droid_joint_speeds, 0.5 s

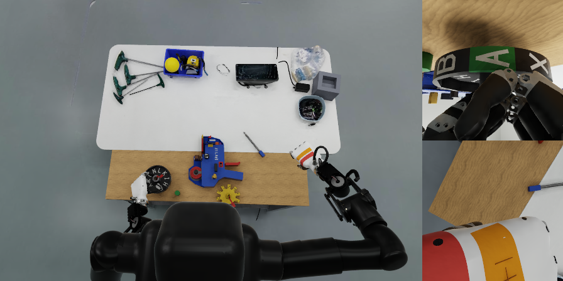R joints 49 -79 5 98 -109 -7 11, 347 -369 186, -11 18 -98, 86 51 0, 28, tips -41 127 185, -43 176 202, -46 125 145, -65 132 133, -87 137 128. L joints 32 5 -65 -106 127 18 35, 270 224 65, 55 -57 -61, 71 70 -1, 29, tips 36 106 196, 39 170 208, 41 119 149, 61 124 139, 84 127 136. Camera 79 -25 1306, 29 1 -96, 4 -100 0

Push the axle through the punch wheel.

[0.00, 0.00, 0.00, 0.00, 0.00, 0.00, 0.00, 0.64, 0.000, 0.000, 0.000, 0.000, 0.000, 0.000, 0.000, 0.000, 0.000, 0.000, 0.000, 0.000, 0.000, 0.000, 0.000, -0.15, 0.09, 0.13, 0.02, -0.13, -0.17, -0.30, 1.00, 0.000, 0.000, 0.000, 0.000, 0.000, 0.000, 0.000, 0.000, 0.000, 0.000, 0.000, 0.000, 0.000, 0.000, 0.000]
